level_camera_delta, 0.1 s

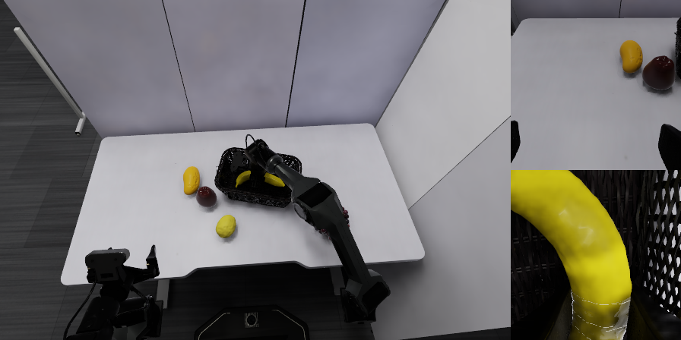R 16 896 558, 3 98 20, 21 -21 96, 33. L -310 698 208, -10 51 86, 100 6 8, 100. Camera 925, 0 84 55, 100 0 0

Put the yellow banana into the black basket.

R500502499499500499467 L500500500
